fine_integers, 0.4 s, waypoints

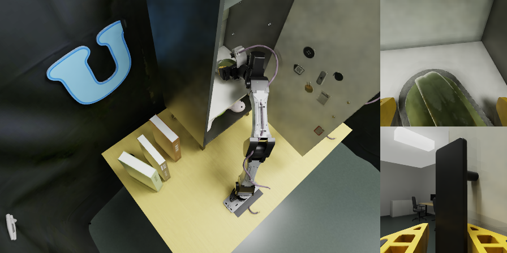R -39 -55 520, -64 61 47, 69 72 1, 29. L 444 36 379, 90 -12 -42, -14 -99 0, 92. Camera -37 668 1264, 35 -29 -89, -64 -77 0
-3895,-5515,52042,-4036,-10339,-6936,2919,44430,3620,37939,25800,-1757,16499,9180

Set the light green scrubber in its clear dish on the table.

-3898,-5522,52050,-4025,-10337,-6938,2914,44459,3585,37893,25873,-1790,16398,7481
